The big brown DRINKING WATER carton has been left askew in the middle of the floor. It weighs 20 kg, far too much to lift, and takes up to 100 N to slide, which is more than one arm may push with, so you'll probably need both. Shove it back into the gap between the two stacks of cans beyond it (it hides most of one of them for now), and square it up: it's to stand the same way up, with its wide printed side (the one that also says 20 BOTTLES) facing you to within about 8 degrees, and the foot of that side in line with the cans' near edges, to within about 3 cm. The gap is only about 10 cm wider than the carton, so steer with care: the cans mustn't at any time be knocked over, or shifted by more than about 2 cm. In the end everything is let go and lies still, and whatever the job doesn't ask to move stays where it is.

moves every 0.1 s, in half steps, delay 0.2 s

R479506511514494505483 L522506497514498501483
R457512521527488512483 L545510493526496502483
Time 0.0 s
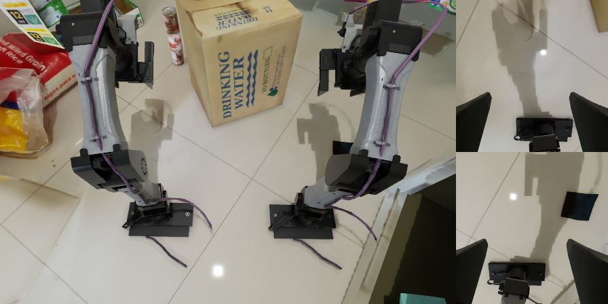C563 R580637369501588548600499500087 L442636373499586550600502498087

R436508522539482517473 L563508484536494502473
R427500515543480521482 L564498478540490503481
R423498515545478523472 L557502482540484503472
R421502517542478525481 L553510489538482503482
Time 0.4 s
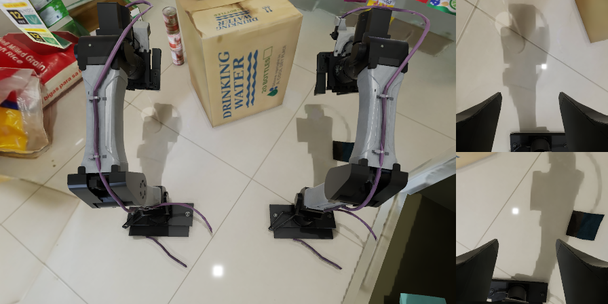C563 R575641374495580559600502506058 L451639373500578562600503496058

R421506517538478525473 L551514493538480503473
R421508515536478524482 L546512497538478503482
R423506513536478524473 L542510501540476503472
R423508513536476524482 L538508505540474503481
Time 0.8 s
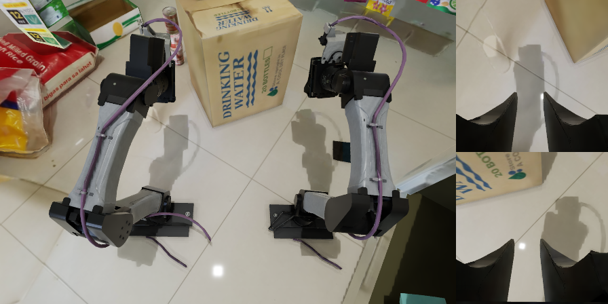C563 R564643379481561577598507519023 L464642372499563578600505497024

R425506513536476524494 L534508506540474505494
R425508511536476524500 L532508508542474505500
R425510511534476524500 L531506512544474505500
R427512509535476522500 L529508512542476505500
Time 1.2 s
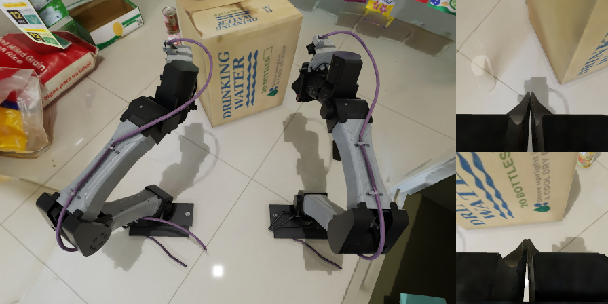C563 R553646384467538586594509532000 L476645373496544589600506502000

R429514509533478522500 L527508514542476507500
R429516509533478522500 L527516516537478510500
R431516511531476522500 L527524518535478518500
R433528516527476520500 L527528518531480522500
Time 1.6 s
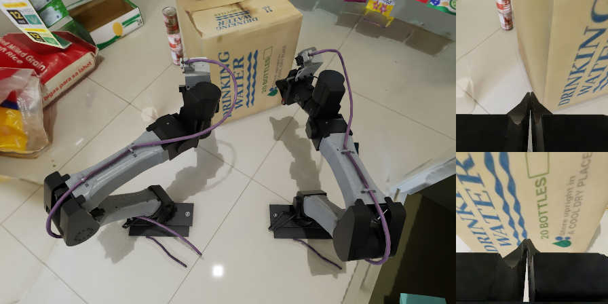C563 R542647389454511588589508546000 L486646377491519598600498509000

R433532516527476518500 L525532520526482528500
R433534516527476518500 L527536522524482532500
R435534516525478518500 L528540524519484541500
R441534514519480515500 L531544522509486551500
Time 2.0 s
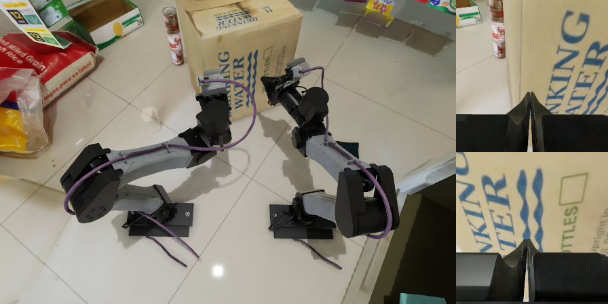C563 R531648393444483581582503558000 L495646383483493598598488517000

R455530511511484511500 L525538516501490550500
R471516516504490506500 L511516519500494534500
R479500519500492504500 L501494522503498516500
R485482517504494504500 L501482520506500502500
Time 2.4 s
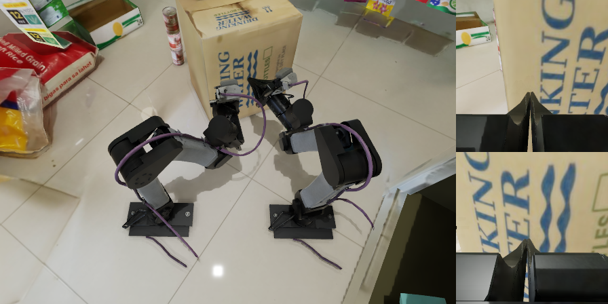C563 R523653396438469572576500565000 L499653387478481596597501523000

R485468519508496505500 L500478524508502499500
R485468521508496505500 L502480524508502497500
R485470521508496505500 L502480526508504497500
R487476521506498504500 L504484524506504496500
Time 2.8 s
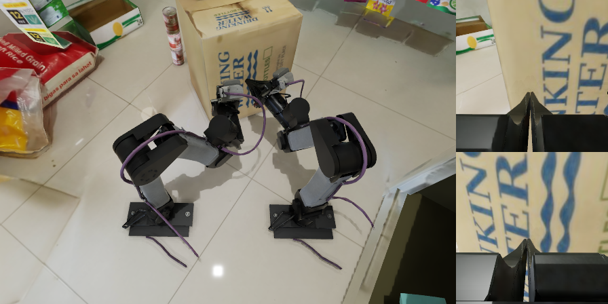C563 R521655398437471572575502566000 L498654388477481595597505524000

R487480519506498504500 L507488522506504494500
R487482519508498505500 L507492522506504494500
R489480517508498505500 L509490521506504494500
R489480515506498504500 L509486517506504494500
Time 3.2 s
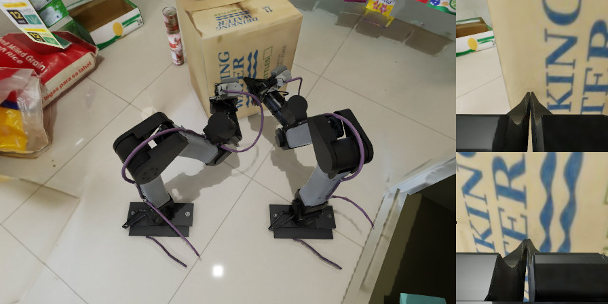C563 R520656400437471572575501567000 L497654391477480595597506525000

R491478515 L509482513506504494500
R491478515 L509482513506504494500
R491478515 L509482513506504494500
R489478513 L509482513506504496500
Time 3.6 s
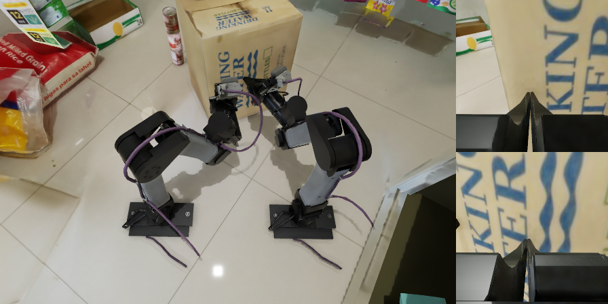C563 R520656400437470571575501567000 L497655391477480595597506524000

R491478513 L509482513506504496500
R491478513 L509482513506504496500
R491478513 L509482513506504496500
R491478513 L507482511506504496500
R491478513 L507482511506504496500
R491478513 L507484511506504496500
R491478513 L507484511506504496500
R491478513 L507484511506502496500
R489466517508502503500 L496478524508502495500
R489454521512506503500 L486472535511502493500
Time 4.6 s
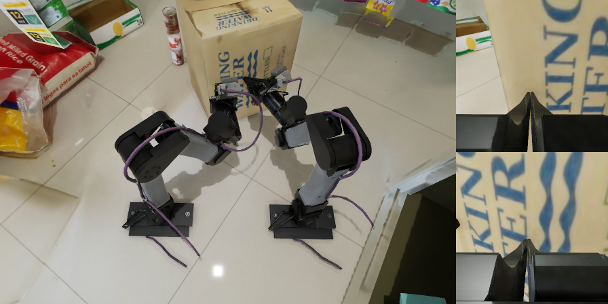C563 R520656400437470571575501567000 L497655392477480595597505524000

R486436523518508505500 L483462543514502493500
R484418525521510509500 L481450549519502491500
R482412529523510510500 L478446553519502491500
R482406531525512512500 L476442555521502491500
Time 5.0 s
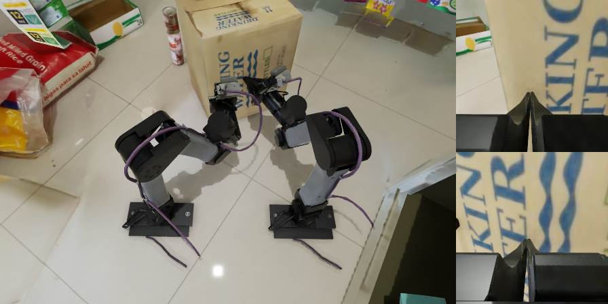C563 R520656400437470572575501566000 L497655392478480595597505524000

R482402535525514512500 L474440558523504491500
R481398539527518514500 L470436562523504491500
R481398543527520514500 L466436566525504492500
R483398547527522514500 L466434566525506492500
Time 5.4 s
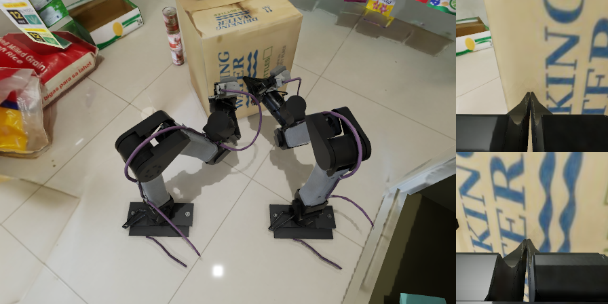C563 R520656401438470572576501565000 L496655392478480595597505524000

R485398549527524514500 L463434570527506492500
R486398553527526514500 L461432570527508492500
R490398555527528514500 L461432570529510492500
R494398556529530514500 L465428568529512492500
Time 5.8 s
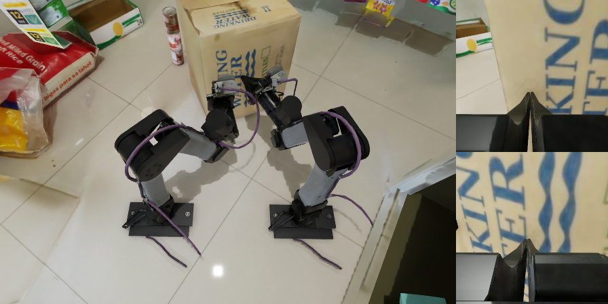C563 R518656402442470575579502562000 L494655394477479595597504525000

R500398554529530514500 L468428564529514492500
R506398555527532514500 L472426562531516492500
R508398555527532514500 L474426560531518492500
R510398557527534514500 L472424562531518492500
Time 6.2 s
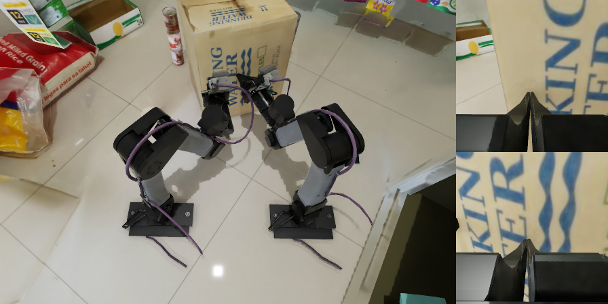C563 R514656404446469578582502558000 L491655398477477595597504525000

R510398559527534514500 L472422564531518492500
R510400561527534514500 L472422564531520492500
R512400561527534514500 L472420562531520492500
R514400557527532514500 L476420559531522492500
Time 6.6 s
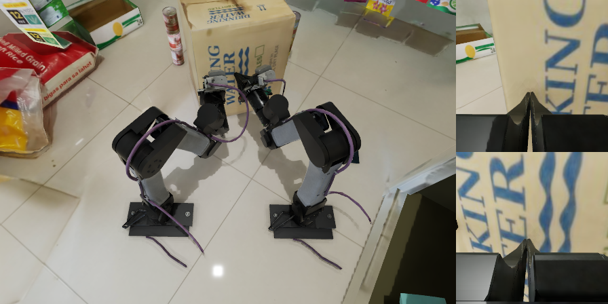C563 R512656405450469581585502553000 L488655400479475595597504522000

R516400557525532516500 L480418557531522492500
R518400555525532516500 L482416555531522492500
R522400558525532516500 L482416555531522492500
R522400558525534514500 L484414555533522492500
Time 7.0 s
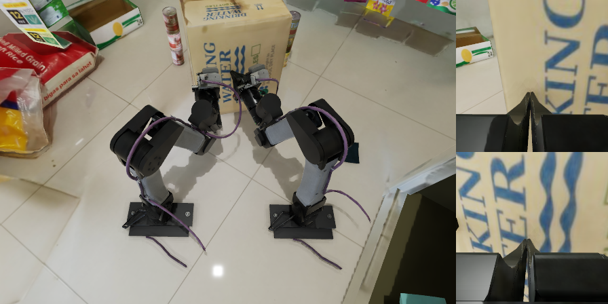C563 R509657408454469583587501549000 L485655404483474595598504519000

R524402558525534514500 L484414555531522492500
R526402560525534514500 L484414555531522492500
R528404560525534514500 L486412555531524492500
R530406560523534514500 L490412553531524492500
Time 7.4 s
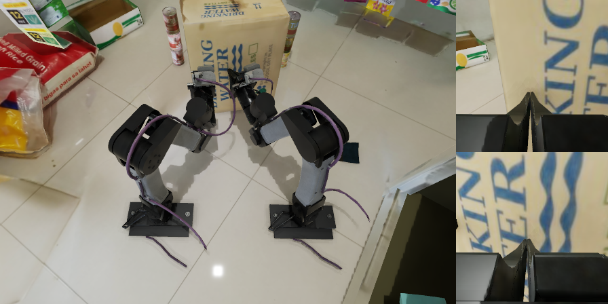C563 R507657410459468585590501544000 L483655407487472595599504514000

R500500500500500500500 L500500500500500500500
R500500500500500500500 L500500500500500500500
R507496492 L503498492
R509496493 L502498494
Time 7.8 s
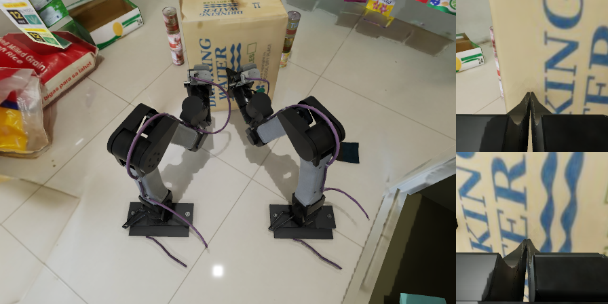C563 R506657410461468586591501541000 L482655408491471595599503511000

R508496495 L500498494
R508496495 L500498496
R508496495 L500498496
R508496503500514500500 L502498500504514500500
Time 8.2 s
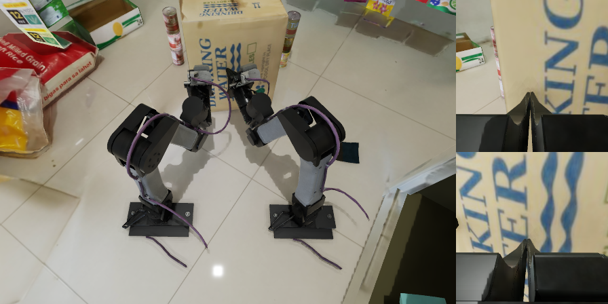C563 R506657410461468586591501541000 L482655408490471595599502511000

R509496511502528498500 L502498502506528500500
R521474521506532502500 L501478510510526499500
R530452532512528505500 L499456518514518495500
R532436534515522509500 L497442522516508495500
R536418536519518511500 L494426526520506493500
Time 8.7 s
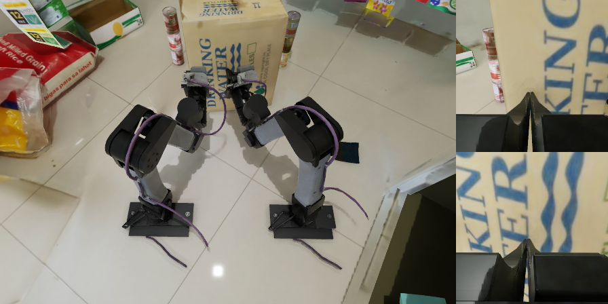C563 R506657410467468589594500535000 L482655408498469595600503503000

R537414541521520511500 L492420528522506493500
R537408543521520513500 L490414531525506492500
R537404545523522514500 L488412535525506492500
R535400548525522514500 L485410539527508492500
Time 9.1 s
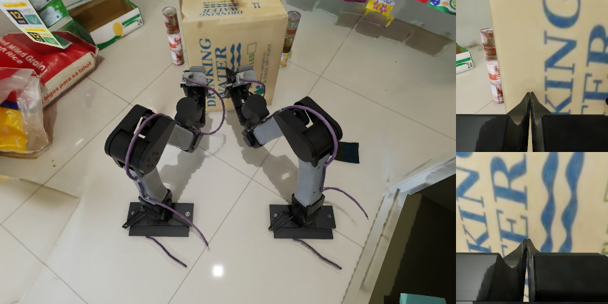C563 R506657410468468589594500534000 L482655408499469595600502502000

R533402552525524514500 L481410545527508492500
R530402556525524514500 L479410549526510494500
R528402558525524514500 L478410553528510494500
R526402560523524514500 L476410557529510492500
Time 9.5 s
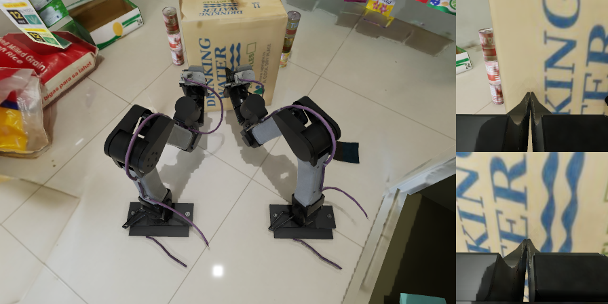C563 R505657411470468590595499532000 L481655409502469595600503499000

R500500500500500500500 L500500500500500500500
R500500500500500500500 L500500500
R510498495 L501498492
R512496497 L499496492
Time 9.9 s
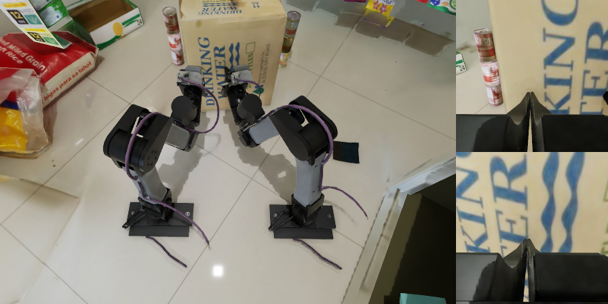C563 R505657411473467591596499528000 L481655409505469595600503495000

R512498497 L498498494
R510498497 L498498494
R510498499 L498498496
R513498479 L500498476
